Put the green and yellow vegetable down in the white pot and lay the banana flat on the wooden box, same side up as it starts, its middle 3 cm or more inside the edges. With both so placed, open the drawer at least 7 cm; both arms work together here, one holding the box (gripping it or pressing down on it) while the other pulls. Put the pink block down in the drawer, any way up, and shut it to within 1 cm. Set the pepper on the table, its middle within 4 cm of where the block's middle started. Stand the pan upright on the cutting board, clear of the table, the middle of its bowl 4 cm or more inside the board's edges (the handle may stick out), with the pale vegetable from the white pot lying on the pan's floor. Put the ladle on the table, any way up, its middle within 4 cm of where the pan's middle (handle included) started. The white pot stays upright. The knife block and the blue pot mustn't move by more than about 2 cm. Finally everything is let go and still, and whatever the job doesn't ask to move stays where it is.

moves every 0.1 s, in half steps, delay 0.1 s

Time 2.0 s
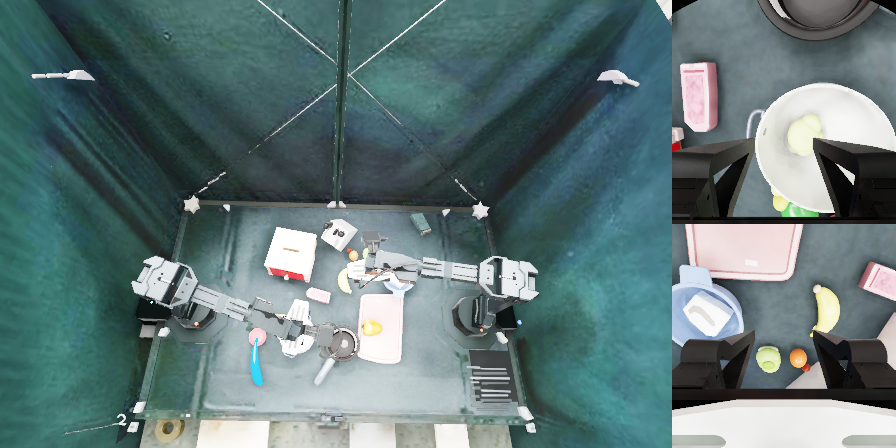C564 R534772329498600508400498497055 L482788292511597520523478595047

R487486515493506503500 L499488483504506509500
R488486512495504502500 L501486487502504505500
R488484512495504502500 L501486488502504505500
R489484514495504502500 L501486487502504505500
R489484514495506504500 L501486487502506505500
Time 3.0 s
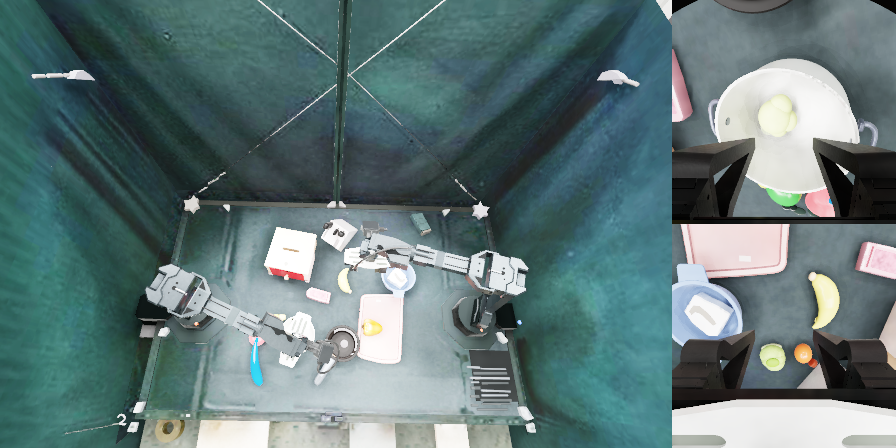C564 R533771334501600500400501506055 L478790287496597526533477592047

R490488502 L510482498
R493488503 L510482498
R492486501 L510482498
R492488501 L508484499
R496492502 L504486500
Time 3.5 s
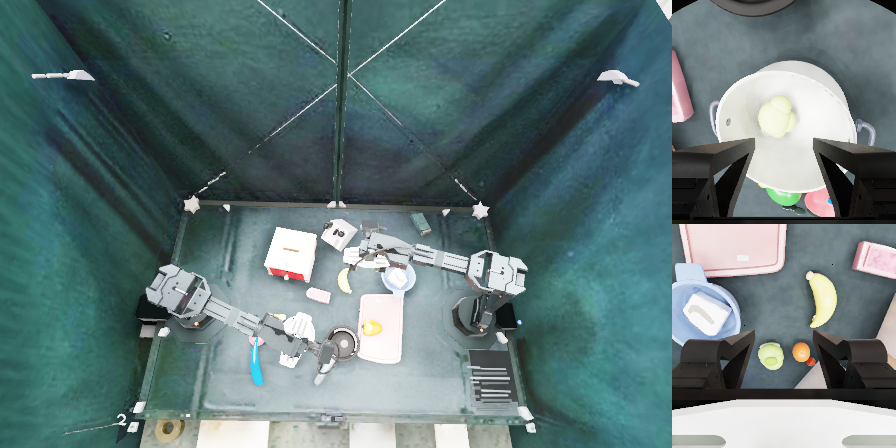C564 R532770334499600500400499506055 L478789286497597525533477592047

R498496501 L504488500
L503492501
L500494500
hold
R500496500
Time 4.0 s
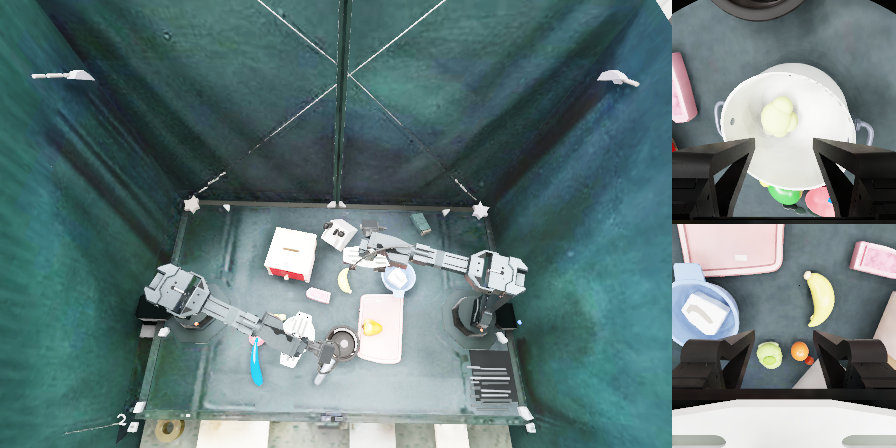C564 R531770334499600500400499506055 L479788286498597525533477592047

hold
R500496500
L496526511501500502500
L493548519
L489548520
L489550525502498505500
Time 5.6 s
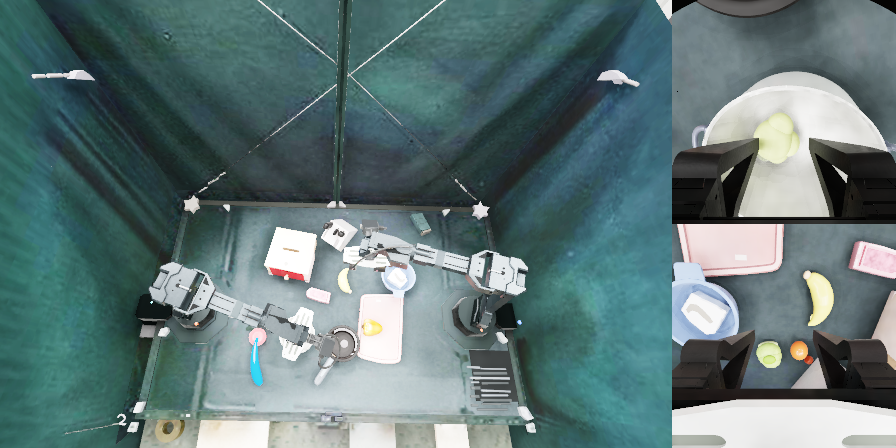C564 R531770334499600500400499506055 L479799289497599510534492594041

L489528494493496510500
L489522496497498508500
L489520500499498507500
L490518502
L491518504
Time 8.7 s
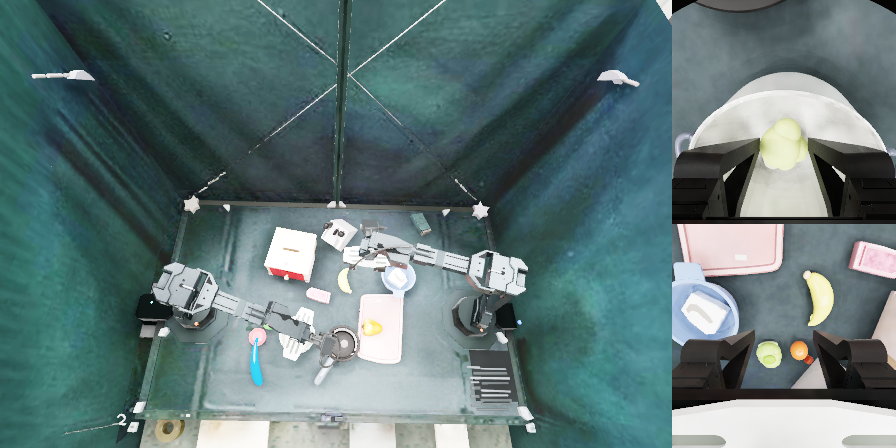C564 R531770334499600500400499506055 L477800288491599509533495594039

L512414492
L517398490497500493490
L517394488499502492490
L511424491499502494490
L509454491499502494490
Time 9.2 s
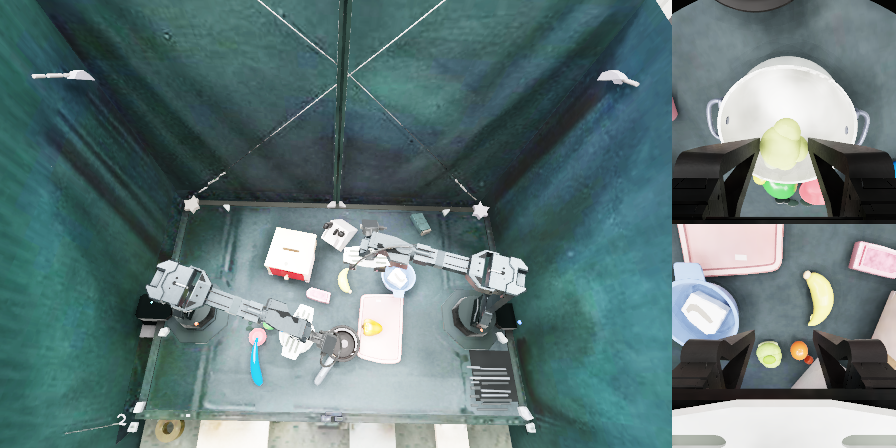C564 R531770334499600500400499506055 L478785287489599509532495594039

L508472494499502492490
L509476496499500492490
L509478496499500492490
L509478496497500493490
L507482497
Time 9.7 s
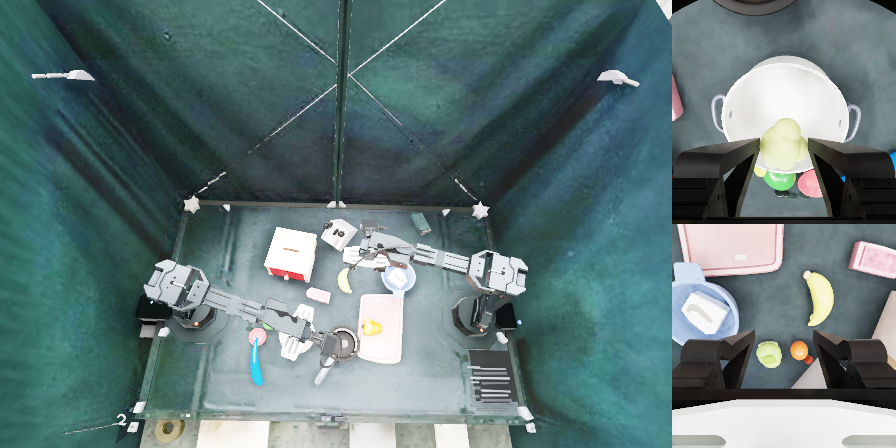C564 R531770334499600500400499506055 L478783287491599508533495594039

L504490498
L502496499
hold
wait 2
L531498497
L560500493
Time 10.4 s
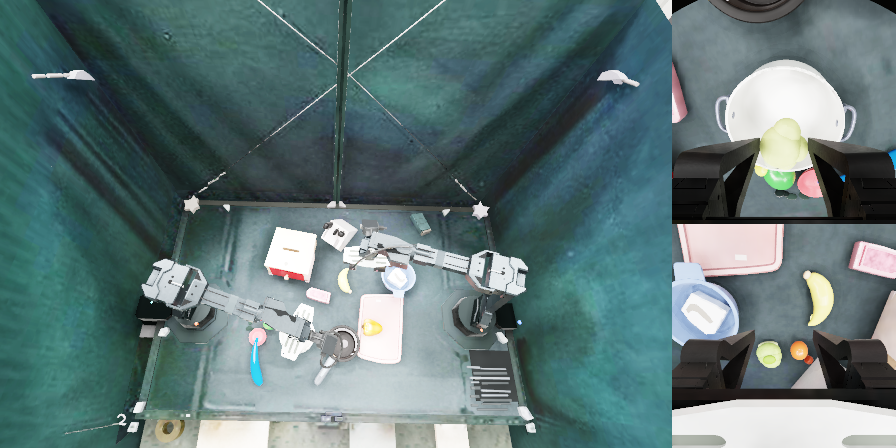C564 R531770334499600500400499506055 L481781286494600507533495594039

L548506494
L551512497
L565512497
L580512497
L555512501
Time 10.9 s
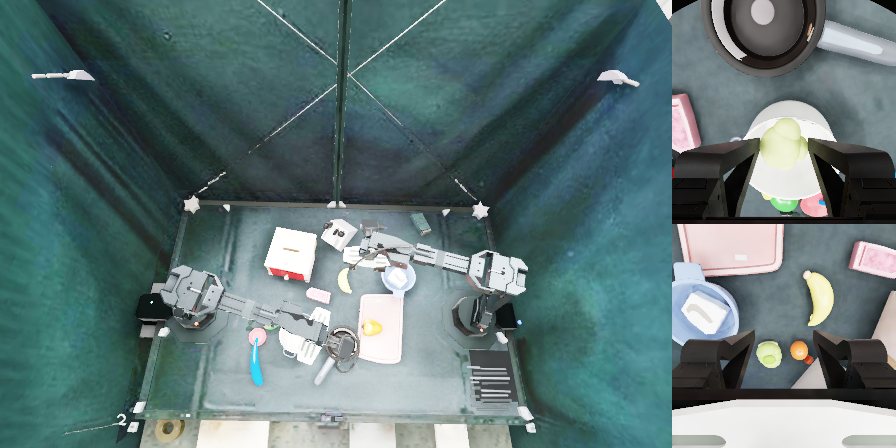C564 R531770334499600500400499506055 L496780283494600507533495594039

L556512499
L566510496
L579510495
L557510501
L549532502
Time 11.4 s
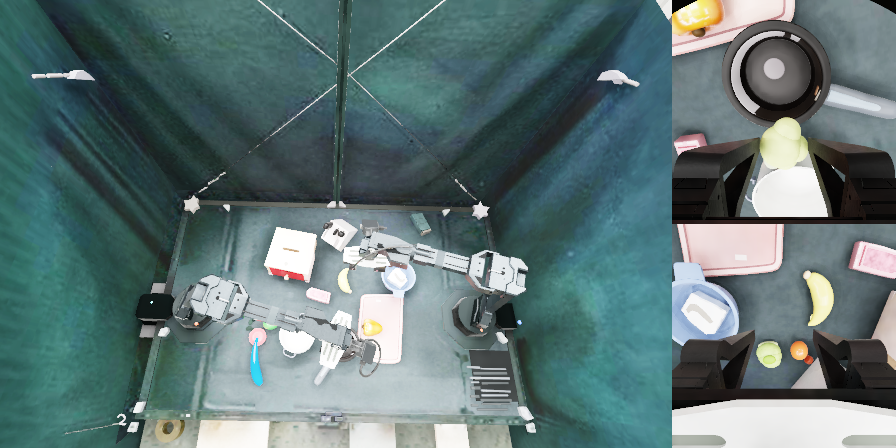C564 R531770334499600500400499506055 L508781281494600507533495594039

L551554501
L538550502
L516554506502498504490
L504558509
L498562510
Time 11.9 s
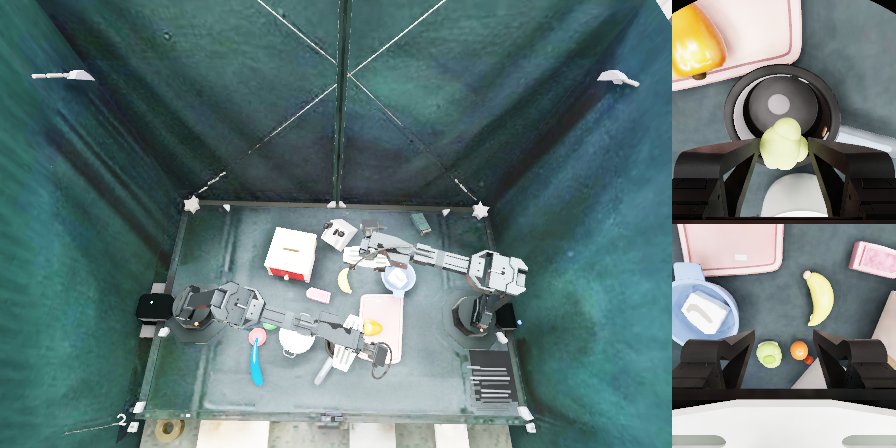C564 R531770334499600500400499506055 L515789280494600507534495594039

L493548510502498505490
L493544510502498505490
L493542510502498505490
L493544510502498505490
L493540510502498505490
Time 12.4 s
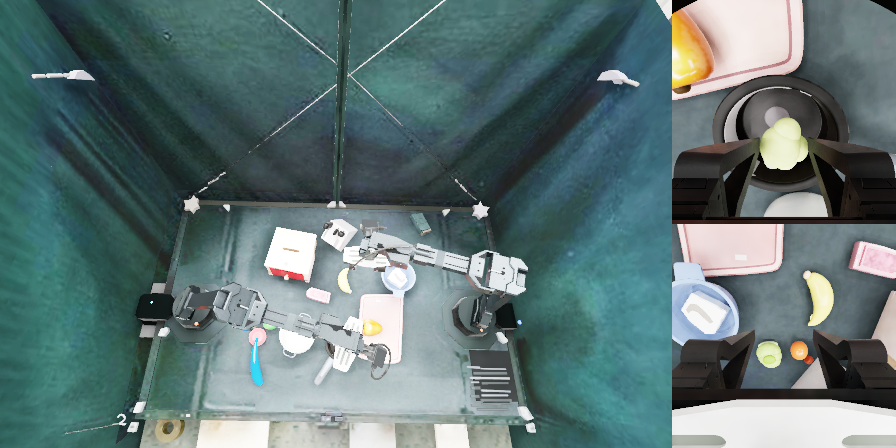C564 R531770334499600500400499506055 L515796280494600507534495594039

L492536510
L493536510
L493532508
L495524509
L500516509501498502490
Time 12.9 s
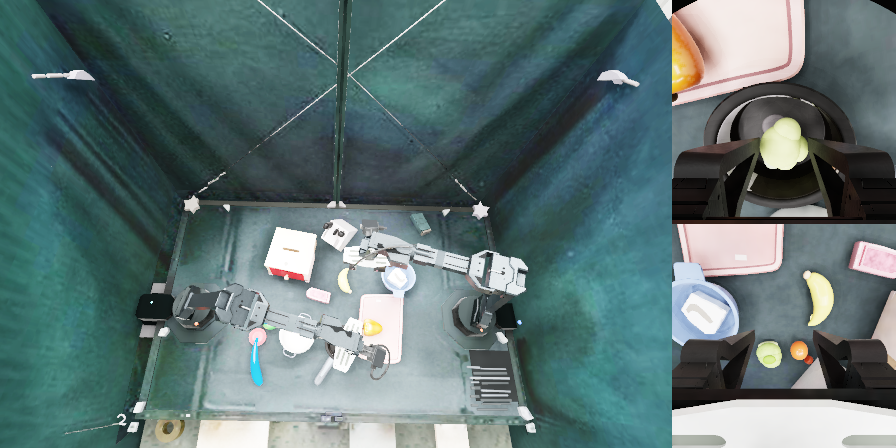C564 R531770334499600500400499506055 L515799280493600507534495594039

L500512509501498502518
L497510508501498502518
L497510508501498502513
L497510508
L495512509
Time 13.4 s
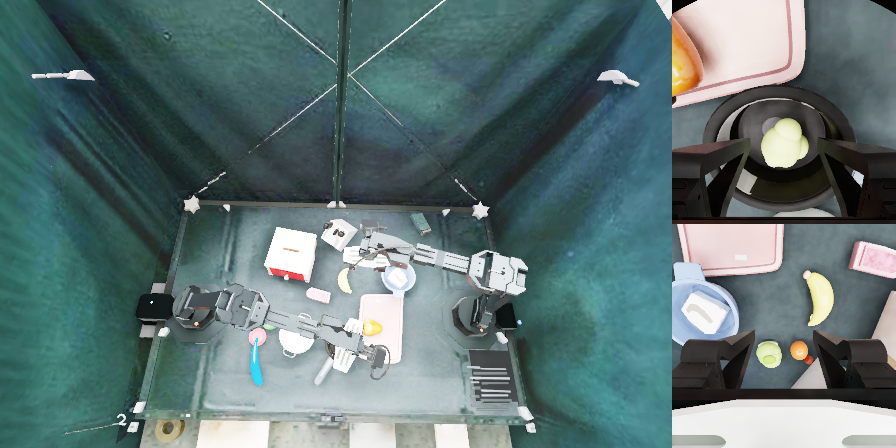C564 R531770335499600500400499506055 L516800280494600507534495594055

L495510509
L495510509
L497506508
L497506503
L498504501
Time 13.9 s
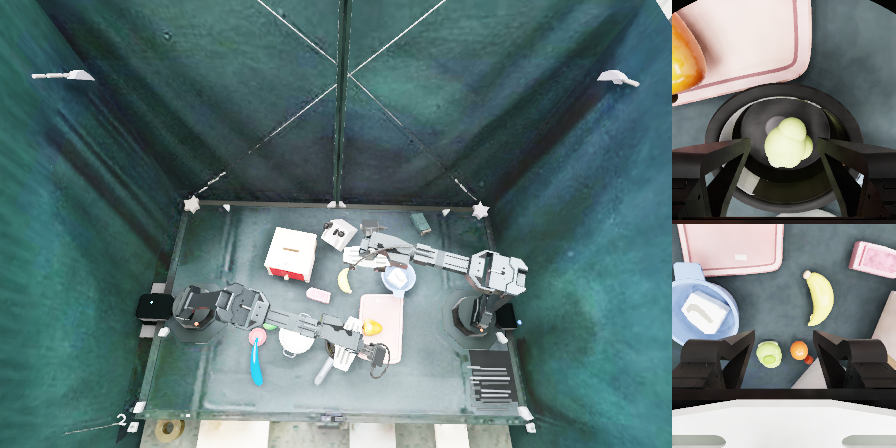C564 R531770335499600500400499506055 L515801281493599507533495594055

L497504499
hold
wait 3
R491510500507498501500 L499472498
R483520501513496501500 L500444496500498500500
R479528498517496499500 L491418500498490495500
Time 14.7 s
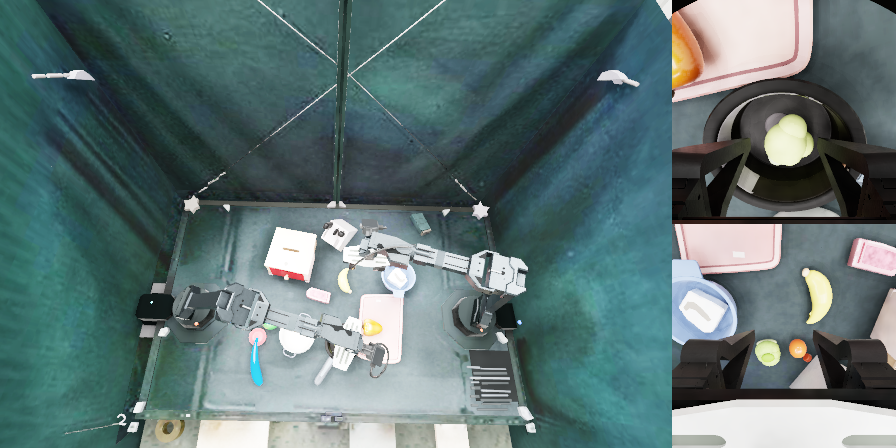C564 R530770336497600504400497506055 L514799281490599508533495594055

R481534493516494497500 L483404501495484489500
R485532496514496498500 L483406501495486485500
R486534498514496498500 L460434509493484485500
R486534498516496497500 L438460519493480485500
R488534497514496496500 L439470521493478485500
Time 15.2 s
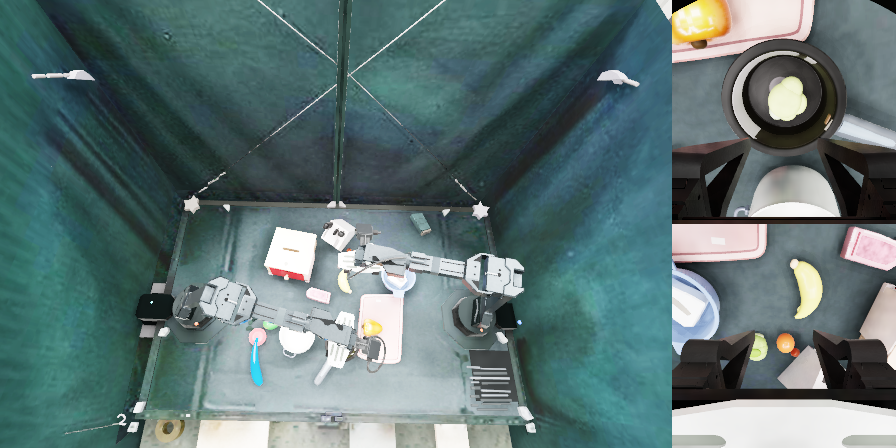C564 R526774335495599517400495503055 L507788282496600505521496598055

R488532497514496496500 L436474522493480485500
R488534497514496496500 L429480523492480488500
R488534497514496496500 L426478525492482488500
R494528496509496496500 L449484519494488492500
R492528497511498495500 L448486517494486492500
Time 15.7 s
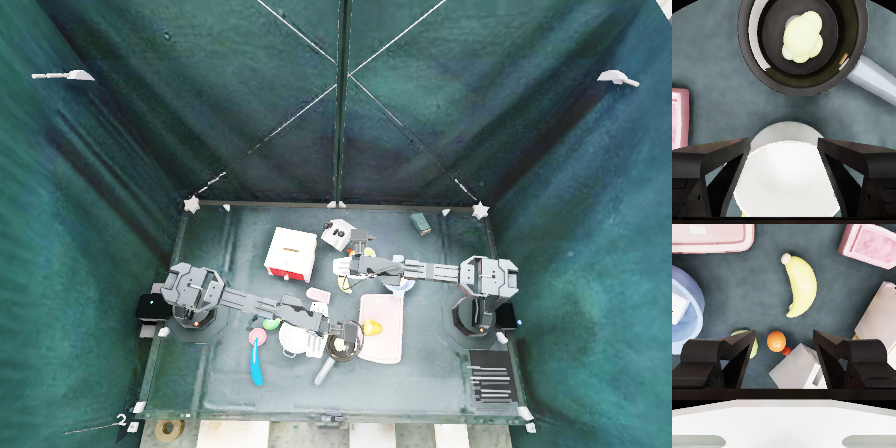C564 R523778335495596526400495499055 L492785287503600501508499600055

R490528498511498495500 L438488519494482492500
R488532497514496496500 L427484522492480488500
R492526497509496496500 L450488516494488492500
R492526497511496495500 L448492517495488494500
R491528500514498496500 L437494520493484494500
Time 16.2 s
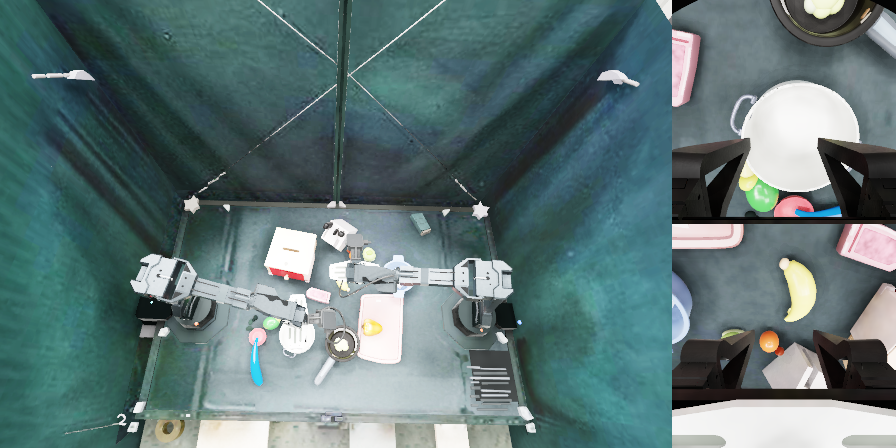C564 R520781335495594533400496498055 L479783291508600497497503600055

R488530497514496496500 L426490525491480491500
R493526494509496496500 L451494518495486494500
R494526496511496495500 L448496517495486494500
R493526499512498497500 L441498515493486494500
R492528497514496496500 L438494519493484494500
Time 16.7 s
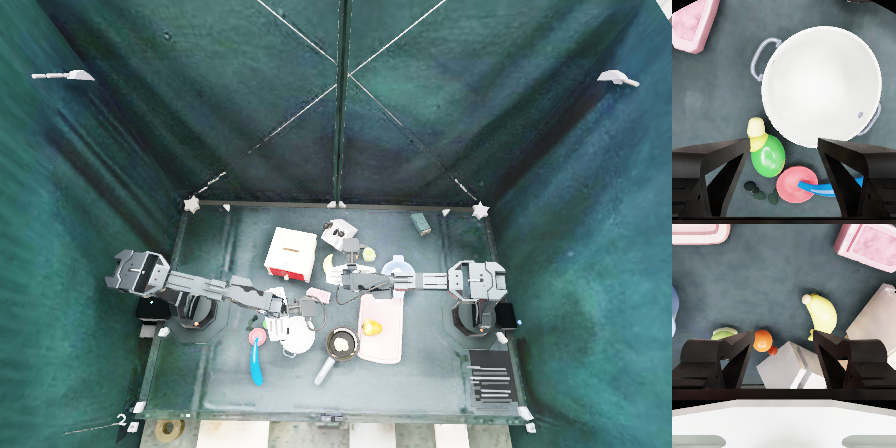C564 R517784335495591541400496496055 L466781296514599494485508599055

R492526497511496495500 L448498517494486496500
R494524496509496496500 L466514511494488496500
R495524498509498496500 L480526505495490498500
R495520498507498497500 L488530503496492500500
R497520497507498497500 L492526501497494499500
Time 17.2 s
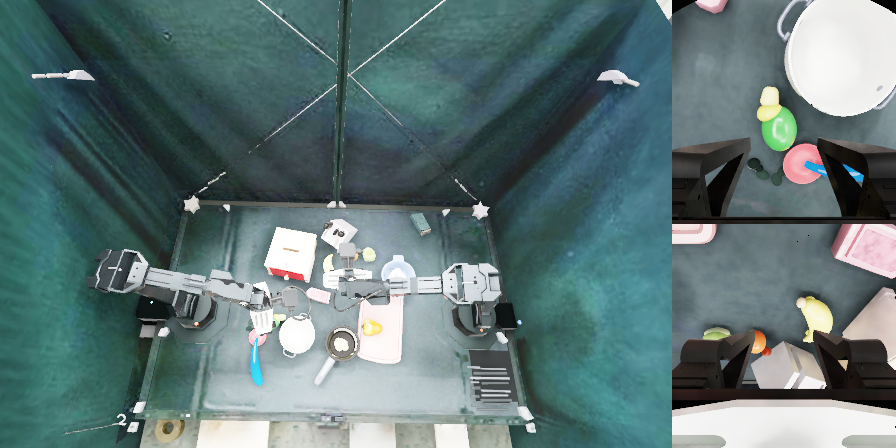C564 R516787335495588547400498494055 L458783298517598492477512597055

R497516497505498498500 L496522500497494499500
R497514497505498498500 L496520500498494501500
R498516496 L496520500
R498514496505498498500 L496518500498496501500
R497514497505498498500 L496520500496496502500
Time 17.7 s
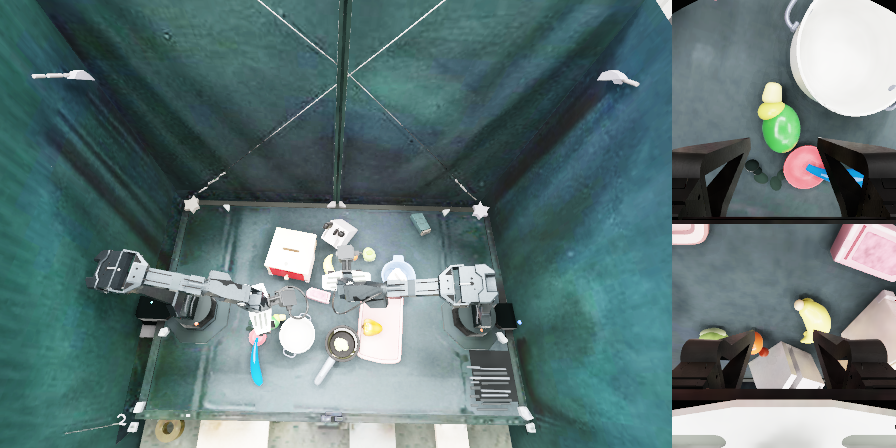C564 R515788335495586550400498493055 L457787298519598491475514596055

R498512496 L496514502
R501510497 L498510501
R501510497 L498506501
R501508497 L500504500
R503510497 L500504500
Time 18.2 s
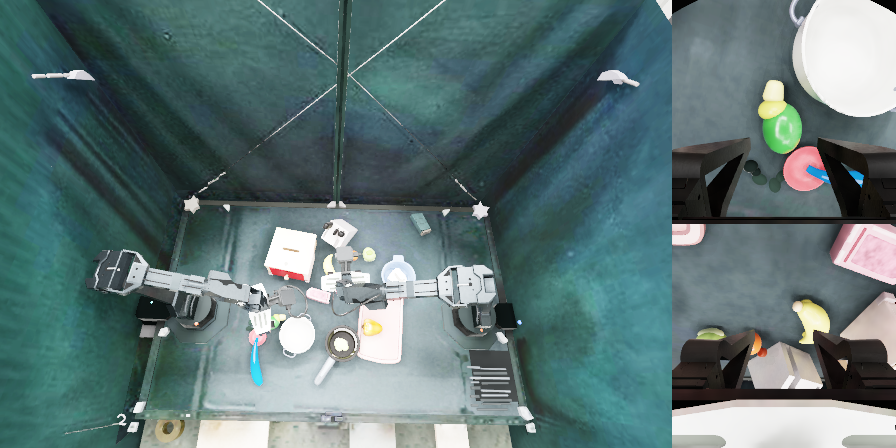C564 R514789335495586551400499493055 L456788298519598490473515595055

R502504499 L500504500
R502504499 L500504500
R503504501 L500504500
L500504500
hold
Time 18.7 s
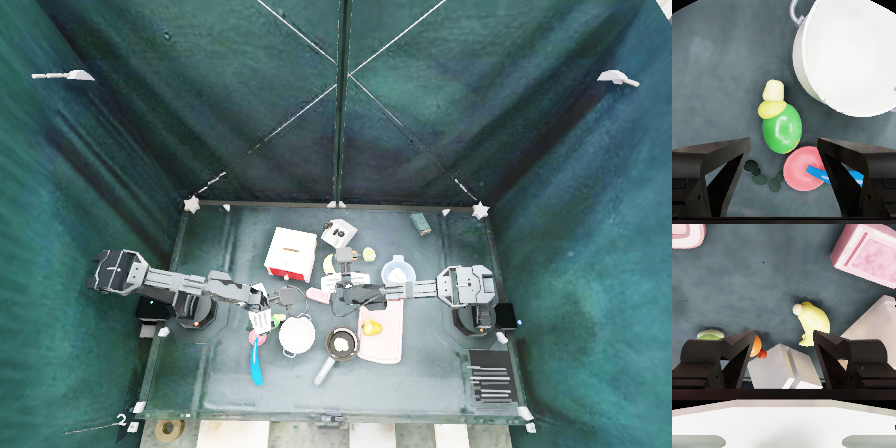C564 R514790335495586552400499492055 L456788298519598490473515595055

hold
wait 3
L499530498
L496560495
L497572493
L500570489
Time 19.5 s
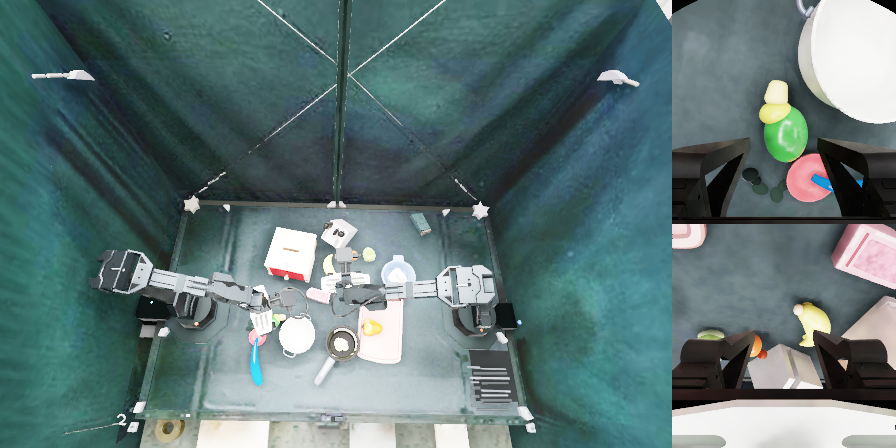C564 R514790335495586552400499492055 L456796299519598490472515595055

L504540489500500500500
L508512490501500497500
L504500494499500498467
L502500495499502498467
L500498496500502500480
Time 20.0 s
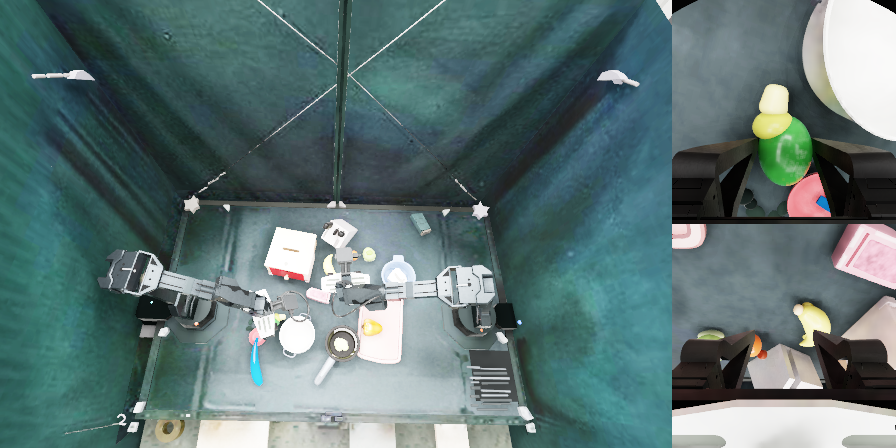C564 R514790335495586552400499492055 L457801298519598490472515595039

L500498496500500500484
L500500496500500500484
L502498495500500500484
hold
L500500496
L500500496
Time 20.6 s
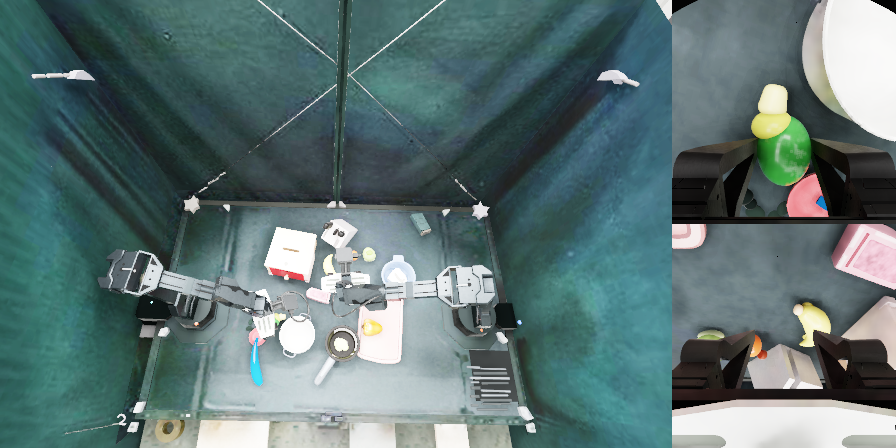C564 R514790335495586552400499492055 L457801298519598491472515595039

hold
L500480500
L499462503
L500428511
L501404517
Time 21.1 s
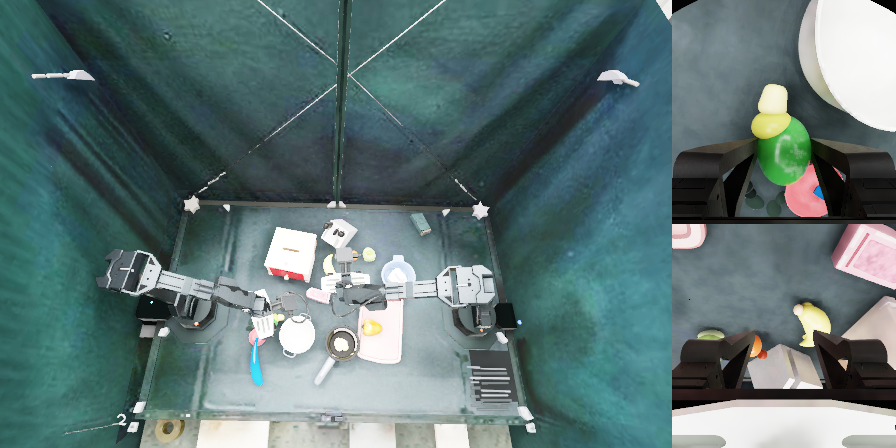C564 R514790335495586552400499492055 L456797297517598490473514595039

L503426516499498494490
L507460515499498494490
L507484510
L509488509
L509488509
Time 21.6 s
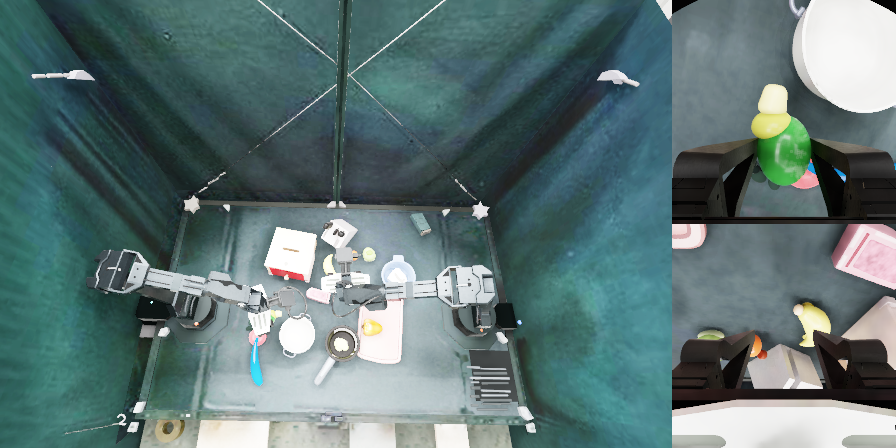C564 R514790335495586552400499492055 L455789298517598490473515595039

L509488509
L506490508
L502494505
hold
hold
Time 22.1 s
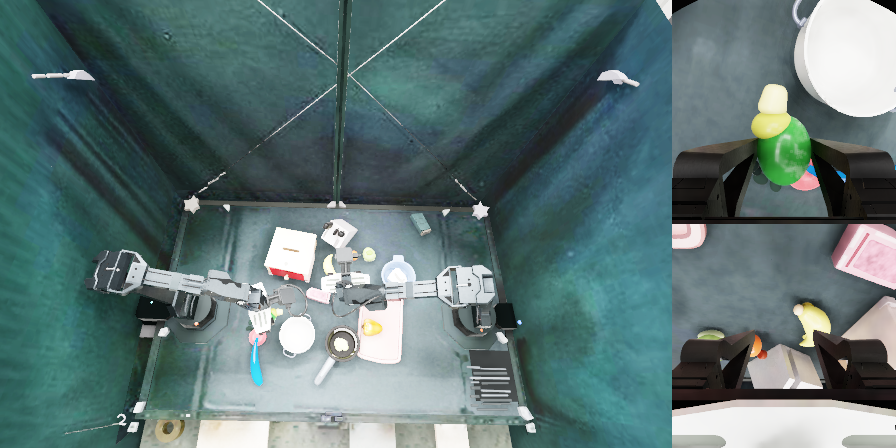C564 R514790335495586552400499492055 L456788299519598490472515595039

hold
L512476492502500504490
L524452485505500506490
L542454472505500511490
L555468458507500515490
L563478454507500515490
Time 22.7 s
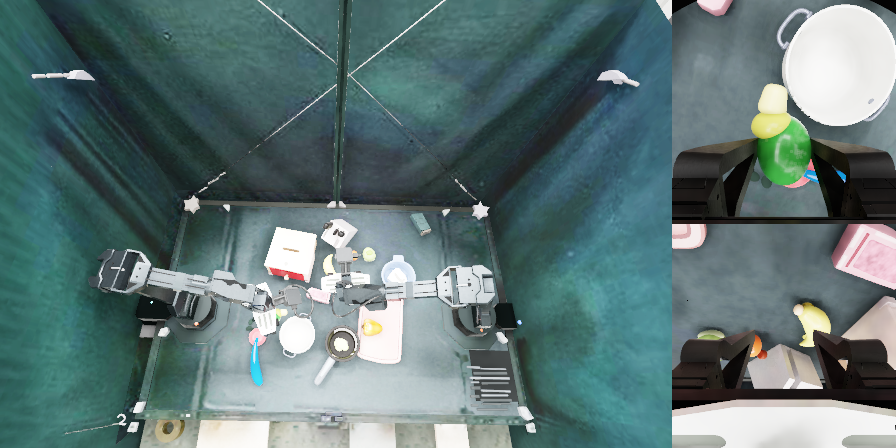C564 R514790335495586552400499492055 L463780296515599492471512595039

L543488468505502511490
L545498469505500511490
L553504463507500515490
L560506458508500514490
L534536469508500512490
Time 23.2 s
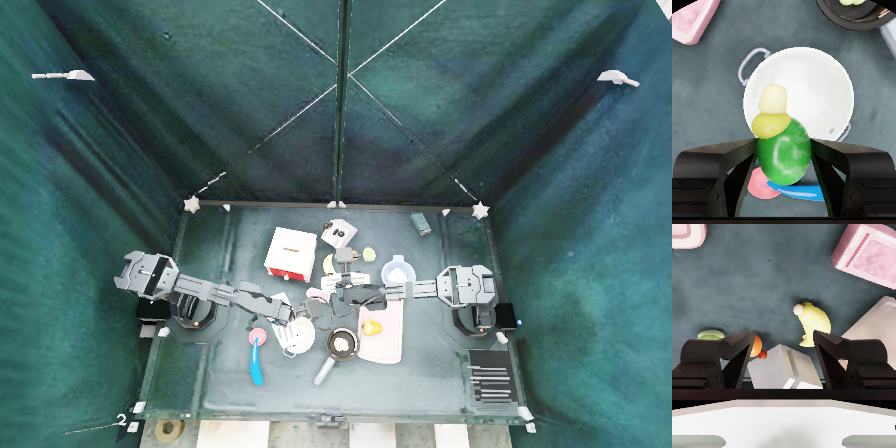C564 R514790335495586552400499492055 L476778288506600497470505595039

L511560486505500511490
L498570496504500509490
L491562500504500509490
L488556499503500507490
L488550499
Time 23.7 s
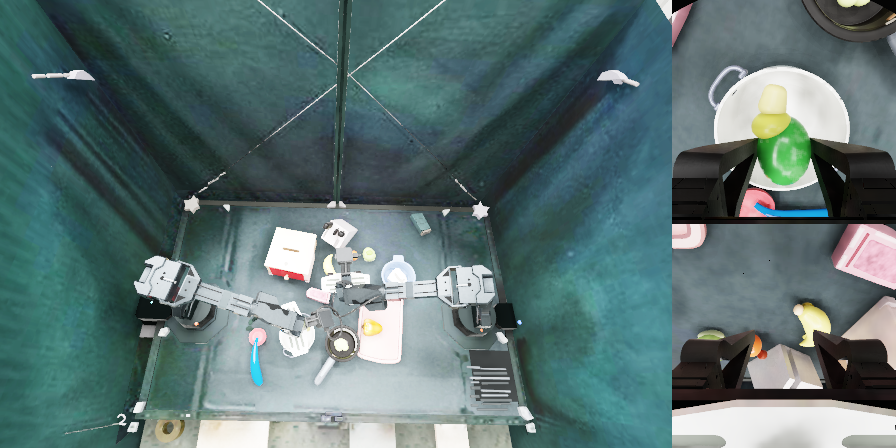C564 R514790335495586552400499492055 L478789286501600499470501595039

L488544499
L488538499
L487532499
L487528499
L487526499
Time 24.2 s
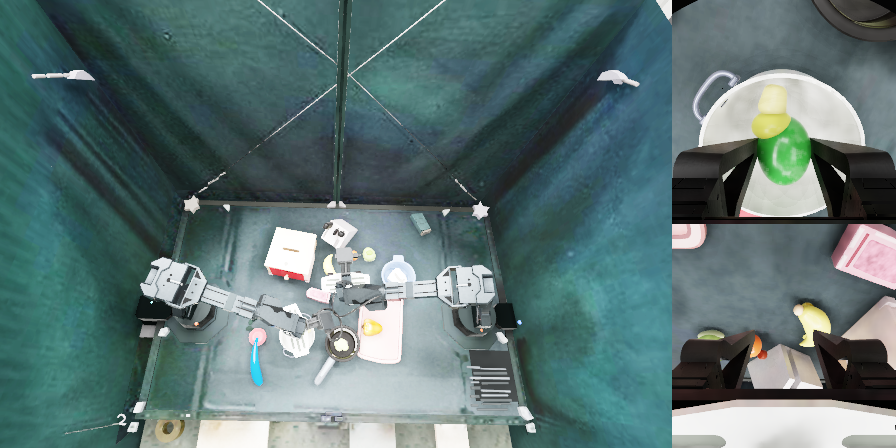C564 R514790335495586552400499492055 L479795286501600499470501595039

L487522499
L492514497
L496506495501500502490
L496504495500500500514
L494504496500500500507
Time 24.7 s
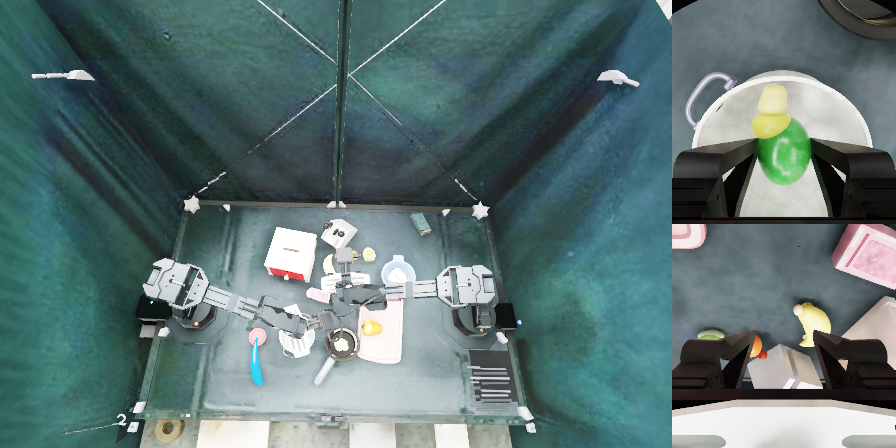C564 R514790335495586552400499492055 L479797286501600499470501595045

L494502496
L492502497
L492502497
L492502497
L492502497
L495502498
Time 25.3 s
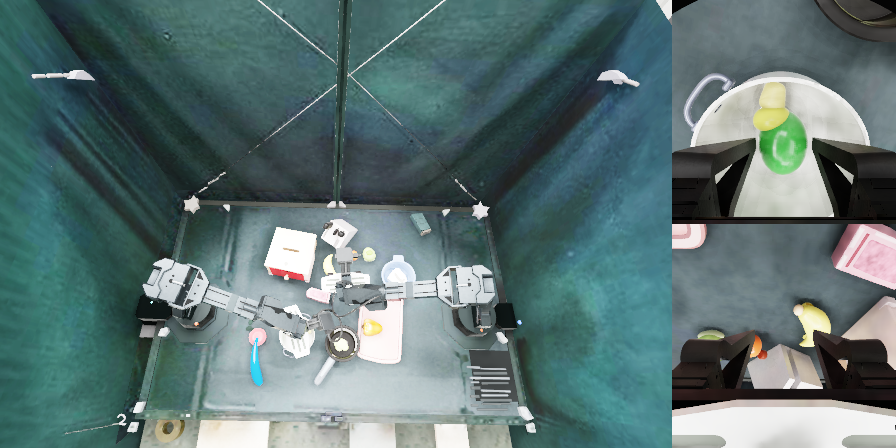C564 R514790335495586552400499492055 L478797286501600499470501595046

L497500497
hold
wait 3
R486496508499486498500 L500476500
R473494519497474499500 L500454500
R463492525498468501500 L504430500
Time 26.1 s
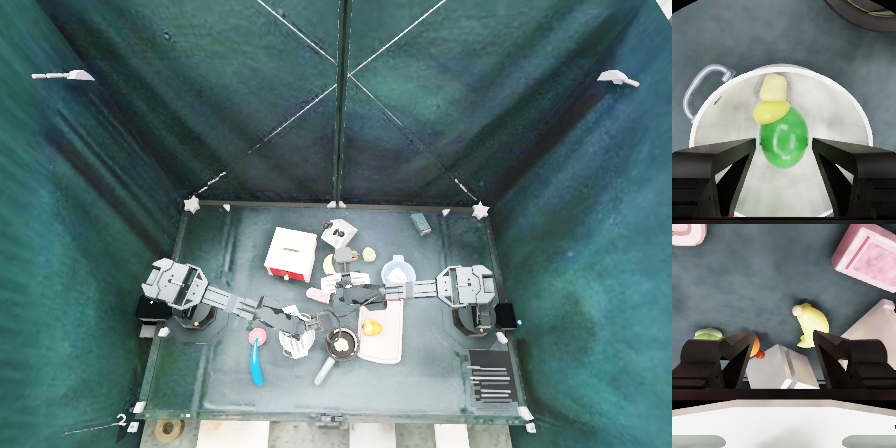C564 R512790336491586550402501482055 L477794286499600500470500595046

R459488531499468503500 L506416499
R466488522499476503500 L508430499
R467488519500478504500 L508428499
R466488517500478504500 L508426499
R469488518500478504500 L508424499
